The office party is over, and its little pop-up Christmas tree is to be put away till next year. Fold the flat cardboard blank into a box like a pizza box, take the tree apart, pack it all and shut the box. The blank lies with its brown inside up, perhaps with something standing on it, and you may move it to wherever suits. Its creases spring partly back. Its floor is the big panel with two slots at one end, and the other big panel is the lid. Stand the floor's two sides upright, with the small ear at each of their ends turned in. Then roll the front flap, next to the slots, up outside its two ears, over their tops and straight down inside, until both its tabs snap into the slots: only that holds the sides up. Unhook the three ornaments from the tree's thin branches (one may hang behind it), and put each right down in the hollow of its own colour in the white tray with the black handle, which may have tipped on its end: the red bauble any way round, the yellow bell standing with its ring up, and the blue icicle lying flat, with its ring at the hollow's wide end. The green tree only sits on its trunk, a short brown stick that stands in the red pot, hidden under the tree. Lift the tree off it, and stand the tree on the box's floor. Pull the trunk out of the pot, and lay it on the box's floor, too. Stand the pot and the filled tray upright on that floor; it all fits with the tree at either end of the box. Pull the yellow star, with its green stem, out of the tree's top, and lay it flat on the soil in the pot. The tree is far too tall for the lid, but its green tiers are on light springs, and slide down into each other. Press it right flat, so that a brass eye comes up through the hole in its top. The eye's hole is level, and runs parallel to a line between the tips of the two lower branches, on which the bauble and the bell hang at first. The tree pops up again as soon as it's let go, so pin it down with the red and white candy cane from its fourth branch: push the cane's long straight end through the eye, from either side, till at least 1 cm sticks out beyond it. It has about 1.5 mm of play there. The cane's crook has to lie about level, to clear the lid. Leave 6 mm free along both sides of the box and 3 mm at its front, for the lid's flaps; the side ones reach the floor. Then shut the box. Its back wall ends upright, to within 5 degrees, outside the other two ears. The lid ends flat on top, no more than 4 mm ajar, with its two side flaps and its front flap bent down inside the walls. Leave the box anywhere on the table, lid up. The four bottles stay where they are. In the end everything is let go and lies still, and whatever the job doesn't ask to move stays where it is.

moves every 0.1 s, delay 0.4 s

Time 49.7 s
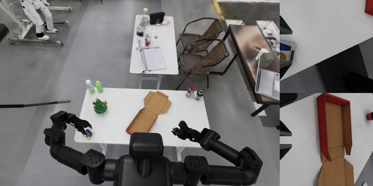C556 R567806362444571542560500580015e638717278 L397825365547587486467502406051e384731310

L513496507499483493505
L512496506500482493507
L512496505501482493505
L512496506502483493506
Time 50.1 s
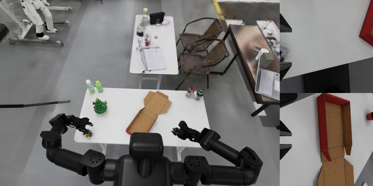C556 R567806362444571542560500580015e638717278 L402823368558582497493501400057e381729305

L513497505501483493500
L512497505501483494506
L512497504501483494505
L512497505502483493507
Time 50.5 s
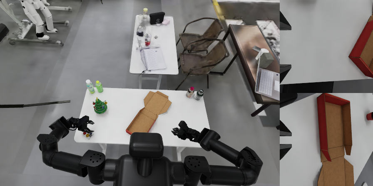C556 R567806362444571542560500580015e638717278 L407821372564575515520503402065e378727299

L512498505502483493505
L512500505502483494506
L512500506503483494500
L511501506504483495506
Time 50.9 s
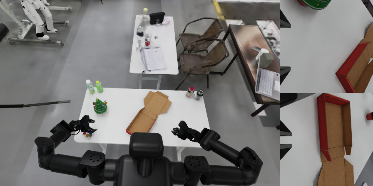C556 R567806362444571542560500580015e638717278 L411820375565568534545502411072e377724294

L511502507504483495505
L510503507504483495507
L510504508505483495505
L510507508505483495506
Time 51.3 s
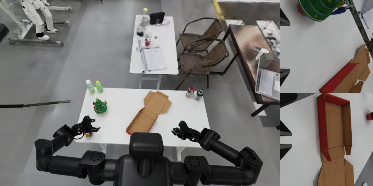C556 R567806362444571542560500580015e638717278 L415819379558561554567503426078e376724292

L509509508504483495500
L506510508504484495506
L505510509505484496500
L503512508506483497507
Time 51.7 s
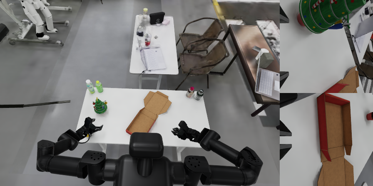C556 R567806362444571542560500580015e638717278 L417820384544552573585503447086e377727292

L503512507506483498505
L502513506506483499507
L502512508506484499500
L503511508505486498506
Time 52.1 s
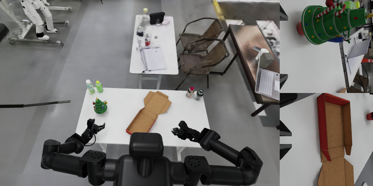C556 R567806362444571542560500580015e638717278 L417823389526543587596502471093e379734296

L502509507505487498500
L502507506504489499500
L504505503502495499500
L502503504502495499500
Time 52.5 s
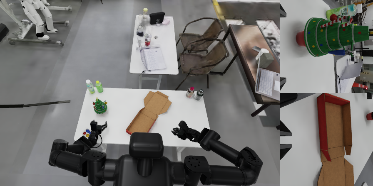C556 R567806362444571542560500580015e638717278 L416827392504535594600502495100e384743300

L499504505503492500500
L502505506504491499500
L503505505504492499500
L503503503502496499500
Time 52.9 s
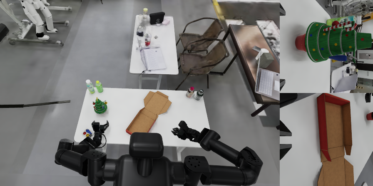C556 R567806362444571542560500580015e638717278 L416829393492531595600501508103e389750303

L503501501
hold
hold
L498504514
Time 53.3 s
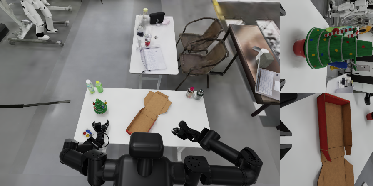C556 R567806362444571542560500580015e638717278 L416831395483526595598500518103e393755305

L495508527
L495508534
L495506535
L495506533
L496505530
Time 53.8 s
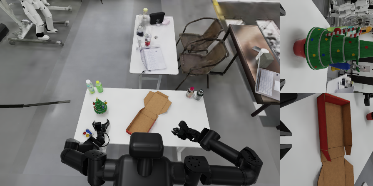C556 R567806362444571542560500580015e638717278 L415833399483527595598500518103e395757306

L498503522
L499502518
L499503516
L499502515
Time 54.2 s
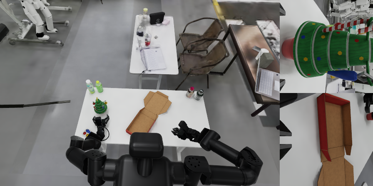C556 R567806362444571542560500580015e638717278 L412836412483527595598500518103e402760310

L500501513
L500500509
L501500508
L500501508
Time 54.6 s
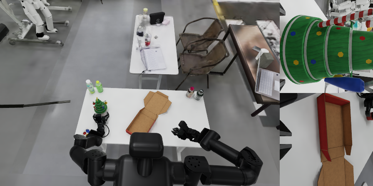C556 R567806362444571542560500580015e638717278 L412838418483527595598500518103e406763313

L501501509
L500501509
L501500507
L501499504500500500460
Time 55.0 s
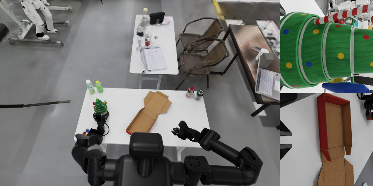C556 R567806362443571542560500580015e638717278 L411838421483526595598500518103e409764314

L502499502500500500460
L502499502500500500460
L502499502500500500460
L501499502500500500468
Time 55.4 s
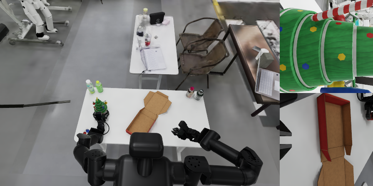C556 R567806362443571542560500580015e638717278 L411839423483526595598500518094e411765315

L501499501500500500469
L501499501500500500469
hold
hold
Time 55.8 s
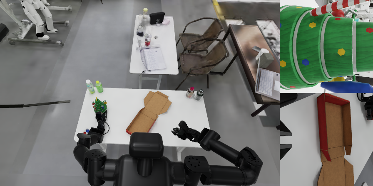C556 R567806362443571542560500580015e638717278 L411839423482527595598500518062e411765315

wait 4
L500495500
L500490500
L499483497
L500480494
L504485481501502500490
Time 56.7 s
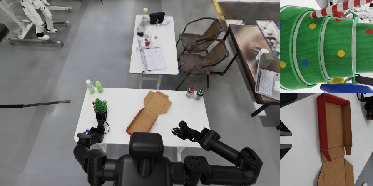C556 R567806362443571542560500580015e638717278 L412839423483527595598500518062e409764315

L508490471501503500490
L505497475
L506500474499502499490
L509499470500503499490
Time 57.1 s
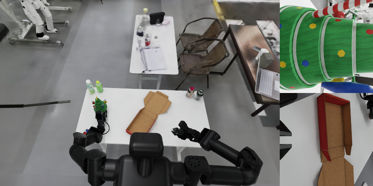C556 R567806362443571542560500580015e638717278 L413832420483526595599500517062e403760314

L506502473
L506502472499502500490
L508500469500503500490
L506502472
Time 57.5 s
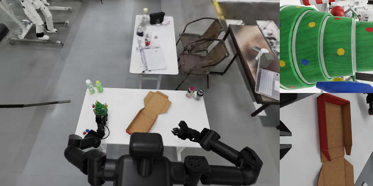C556 R567806362443571542560500580015e638717278 L416830409487526596599500513062e397756310

L505505476
L505505480500501500490
L504507481499502500490
L502505486
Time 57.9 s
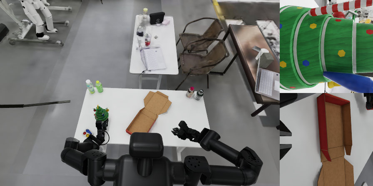C556 R567806362443571542560500580015e638717278 L419831398490526596599500510062e394755306

L500506492
L500508496
L501509497
L501508498500501500490
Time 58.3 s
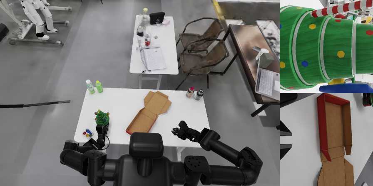C556 R567806362443571542560500580015e638717278 L421833391492527596600500508062e393756303

L500507499
L500507500
L501507500
L501504500501500499540
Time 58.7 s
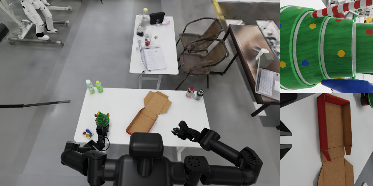C556 R567806362443571542560500580015e638717278 L421836390492527596600500508062e395758303

L500501499501500499540
L500501499500500500539
L500503498499500500520
L500503498499500500506
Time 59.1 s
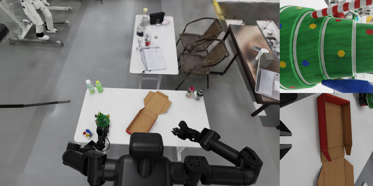C556 R567806362443571542560500580015e638717278 L421838390493526596600500508067e396759303

L500502498
L500502499
hold
hold
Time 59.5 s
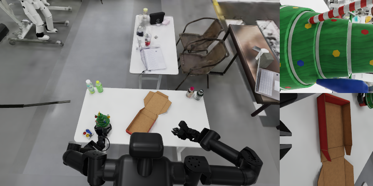C556 R567806362443571542560500580015e638717278 L421838390492526596600500508107e396760303

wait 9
L501497488
L502494476
L503492467
L504491464
L504491464
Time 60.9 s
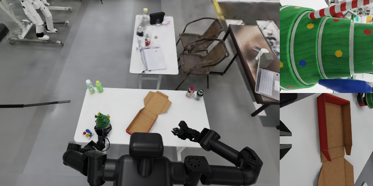C556 R567806362443571542560500580015e638717278 L422837389493526596600500508107e395759302

L502495478
L506492481502493501490
L512484477505486502490
L515491483503491500492
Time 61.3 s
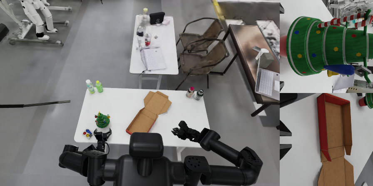C556 R567806362443571542560500580015e638717278 L423834375493526596600500508107e392757298

L518489490503490500484
L520482491506485503486
L532478494507483501475e518528473
L530478498507482501483e526538444
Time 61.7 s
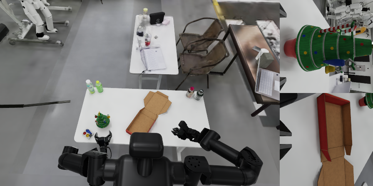C556 R567806362443571542560500580015e638717278 L426830367480522596598501520096e393759296

L522475495507478502476e538543431
L518473495507476502484e553543433
L503471497506475501476e555534446
L491472501505477500483
